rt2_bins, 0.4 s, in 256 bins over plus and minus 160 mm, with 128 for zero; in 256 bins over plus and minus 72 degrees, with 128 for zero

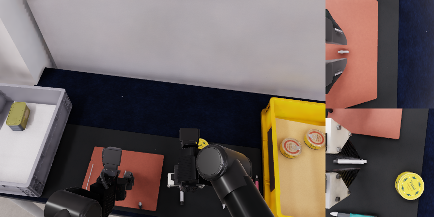R 502 -36 43, 21 2 -98, 12 -99 0, 21. L 507 176 45, 64 2 -76, 2 -100 -1, 25. Camera 167 -16 1001, 54 9 -83, 16 -99 0

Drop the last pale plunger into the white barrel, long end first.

0 127 129 125 128 128 128 186 129 128 125 128 128 128 213
